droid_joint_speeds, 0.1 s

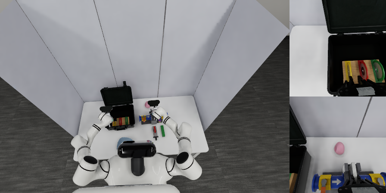R joints 54 106 -120 -56 31 59 44, 520 -129 154, 50 4 -87, 7 -100 0, 10. L joints -42 -98 111 74 147 74 -220, 455 242 149, 37 4 -93, 10 -100 0, 19. Camera -125 -44 1376, 56 -1 -83, -4 -100 -2

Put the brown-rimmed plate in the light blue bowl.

[0.05, -0.09, 0.05, -0.17, 0.06, 0.19, 0.02, 1.00, 0.00, 0.00, 0.00, 0.00, 0.00, 0.00, 0.00, 0.68]
